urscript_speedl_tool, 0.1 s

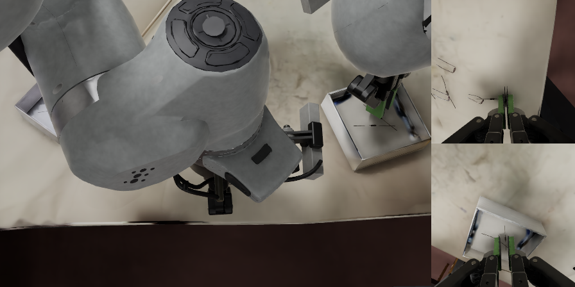R 199 645 320, 6 98 -17, 71 8 70, 13. L -9 676 224, 0 100 1, 4 1 -100, 6. Camera 689, -2 93 38, 100 2 0

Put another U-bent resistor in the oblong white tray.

speedl(in_tool([0.000, 0.000, 0.000, 0.00, 0.00, 0.00]), a=5) # right
rq_move(209) # right
speedl(in_tool([0.002, 0.000, -0.016, -0.03, -0.01, -0.01]), a=5) # left
rq_move(255) # left
